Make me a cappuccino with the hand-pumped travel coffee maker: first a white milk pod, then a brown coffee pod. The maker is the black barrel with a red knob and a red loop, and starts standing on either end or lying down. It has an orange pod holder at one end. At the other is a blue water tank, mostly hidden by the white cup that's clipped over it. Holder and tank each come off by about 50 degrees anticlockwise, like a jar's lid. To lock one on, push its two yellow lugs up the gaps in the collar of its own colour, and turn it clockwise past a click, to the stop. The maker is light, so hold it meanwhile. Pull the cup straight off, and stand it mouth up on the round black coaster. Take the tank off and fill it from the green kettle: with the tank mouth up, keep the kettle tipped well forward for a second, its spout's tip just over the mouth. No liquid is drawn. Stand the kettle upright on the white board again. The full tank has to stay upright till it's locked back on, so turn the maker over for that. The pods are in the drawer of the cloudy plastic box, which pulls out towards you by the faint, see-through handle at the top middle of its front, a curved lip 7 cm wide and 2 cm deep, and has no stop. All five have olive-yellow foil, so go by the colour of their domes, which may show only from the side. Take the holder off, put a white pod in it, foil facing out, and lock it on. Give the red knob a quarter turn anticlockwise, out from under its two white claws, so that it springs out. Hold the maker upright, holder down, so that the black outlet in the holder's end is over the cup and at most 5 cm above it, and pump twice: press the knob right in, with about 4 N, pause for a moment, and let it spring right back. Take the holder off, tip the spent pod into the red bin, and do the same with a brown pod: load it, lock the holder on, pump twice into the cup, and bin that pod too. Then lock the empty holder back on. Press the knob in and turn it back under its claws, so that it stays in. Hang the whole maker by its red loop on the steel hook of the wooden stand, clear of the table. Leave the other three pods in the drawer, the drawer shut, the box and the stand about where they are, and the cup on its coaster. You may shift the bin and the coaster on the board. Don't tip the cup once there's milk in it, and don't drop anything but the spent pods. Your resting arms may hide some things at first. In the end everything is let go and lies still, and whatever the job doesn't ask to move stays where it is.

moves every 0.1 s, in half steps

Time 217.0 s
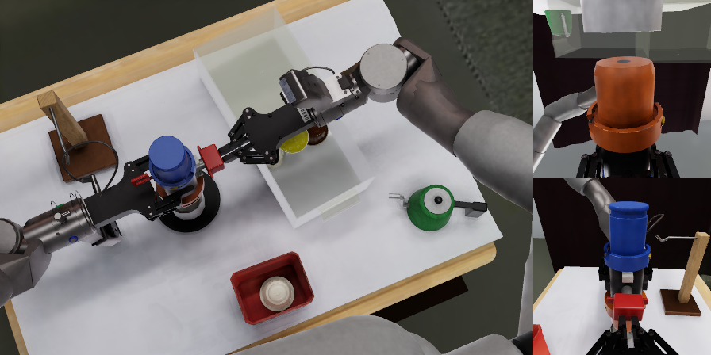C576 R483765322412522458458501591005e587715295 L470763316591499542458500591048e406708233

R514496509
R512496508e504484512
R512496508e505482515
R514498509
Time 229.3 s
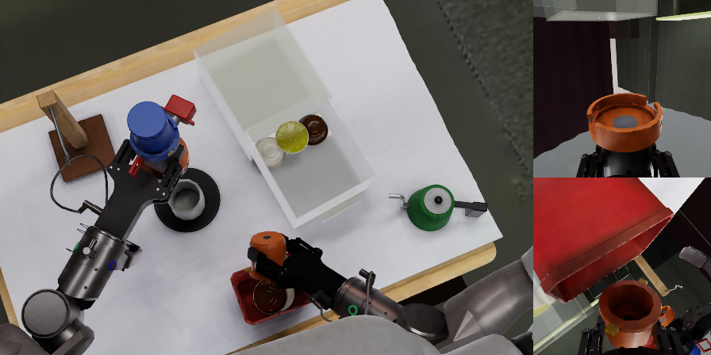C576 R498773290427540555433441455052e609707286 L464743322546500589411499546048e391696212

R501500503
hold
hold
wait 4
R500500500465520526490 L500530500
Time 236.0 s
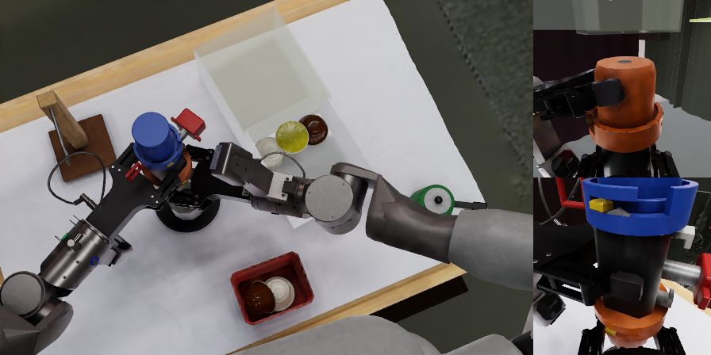C576 R461774318408530525526501596052e593726275 L465751321562499578422501562048e393696219

R497494508504462501490 L501498503502540501490
R497494508504462501490 L501498503502540501490
R499494510502478501490 L501498504504522501490
R498494512 L497498508
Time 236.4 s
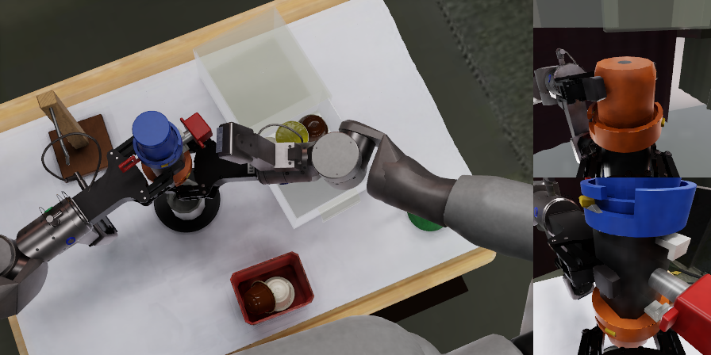C576 R461773319404529502502500600052e591723283 L466751321580498560439500580048e396697226

R497498501502500501517 L498500499
R497498501502500501517 L500502500
R498500499500500500513
R500500500 L497500503
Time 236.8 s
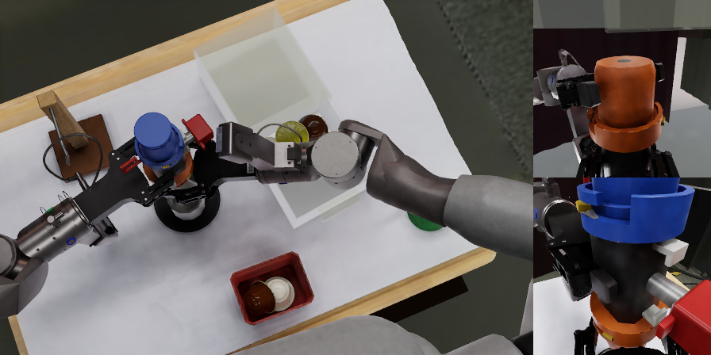C576 R461773319404529502502500600067e591723283 L466751320580498560440500580048e396697226

L495500502
L495500502
L497498503
L497498503
L497498503
L497498503
L497498503
L497498503
hold
R528492499502500501500
R558482499504500501500
R566482498
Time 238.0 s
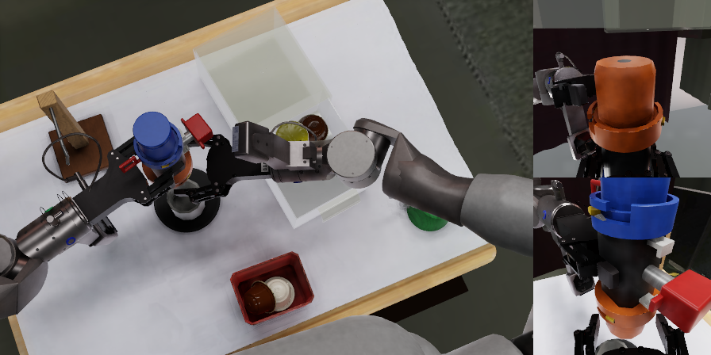C576 R468770319404528503502499600067e596721282 L466751321580498560440500580048e396697226

R546486491514494503500 L500500470500510500490
R526486486527490507500 L500500439500522500490
R514492490519494507500 L499502449499518502490
R510494489519494507500 L499502449499518502490
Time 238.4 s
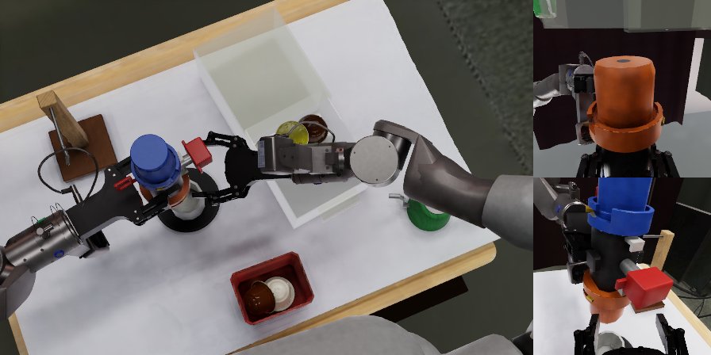C576 R473767317403523502498484599067e601718281 L466751311586499550450500586048e394696224

R509490486529490508500 L502498433500526500490
R508496488520492505500 L501500448500520500490
R510496491519494507494 L498502451500518500490
R511490487528492510494 L500502434500524500490
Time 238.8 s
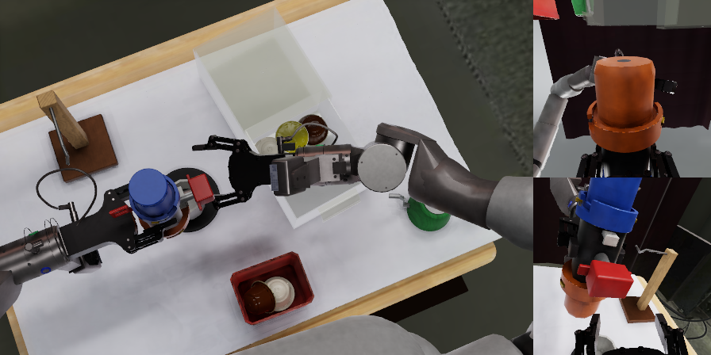C576 R474764315402517499493465594064e602717281 L466750299594499535465500594048e393695222

R510498489520494505495 L500504451500518500490
R510496491521492505500 L500504481
R513488488533490509500 L502502494
R515488488535490510494 L501502496
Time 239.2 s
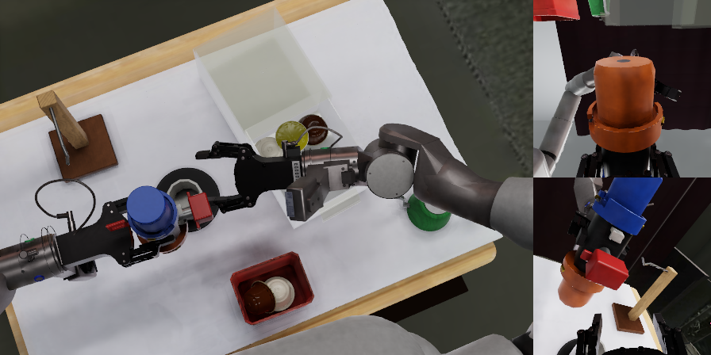C576 R475762313401513496490449585061e603717281 L466750295595499531469499595048e393695222

R513488486533488509494 L501502496
R513488488535490510494e501508485 L503502497
R513488488535490510500e501510485 L503502497
R512488485532490511495 L503502497
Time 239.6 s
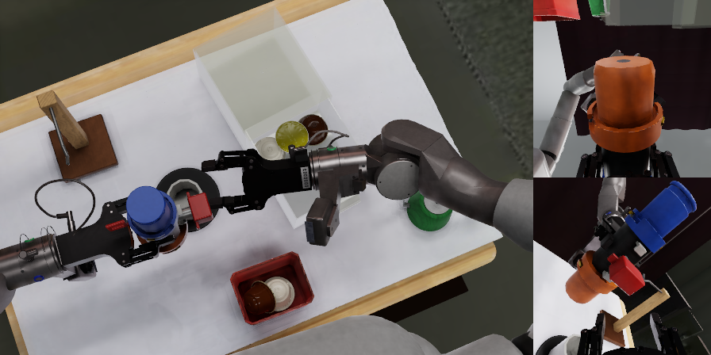C576 R478759309401507489488425565054e603718279 L466750295595499530470499595048e393695222

R511486487534488512500 L503502497
R512486485534488512495 L504502495
R511484487534490512500 L504502495
R512486485532490511495 L503502497
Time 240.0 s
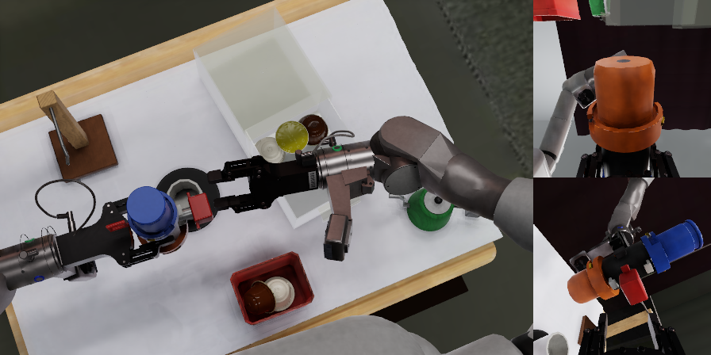C576 R481756306402502482490410542048e603719278 L466750295595499530470499595048e393695222

R512486485532490511500 L501502496
R511486487531490509495 L501502496
R508488490527492507500e504490512
R507488492523492508500e505486515
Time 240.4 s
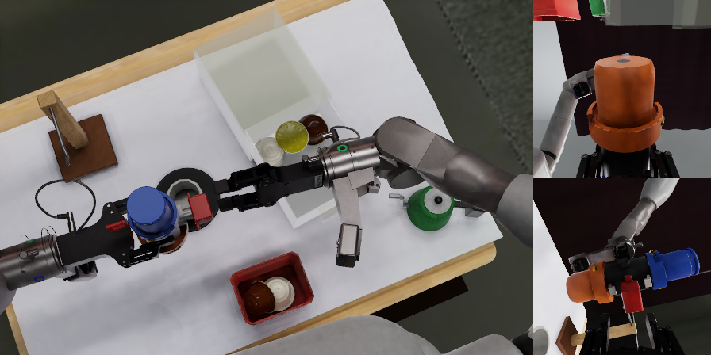C576 R483753303403500475494402521043e604718278 L466750295595499530470499595048e393695222

R508492490521492505500
R507492492520494505500
R507490492519492507500
R505492493515494505500
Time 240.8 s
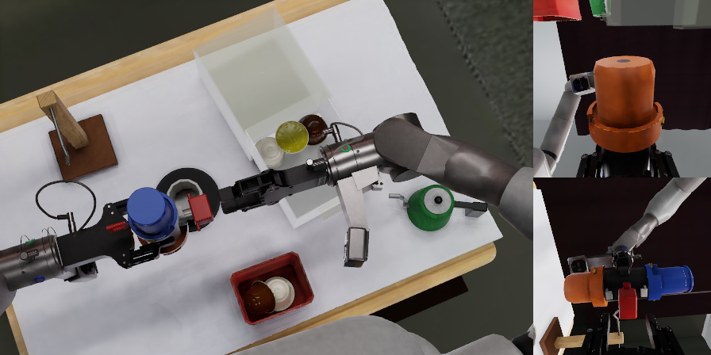C576 R484751301404500470498400508043e604717280 L466751295595499530470500595048e393695222

R502498501508498503500
hold
hold
hold
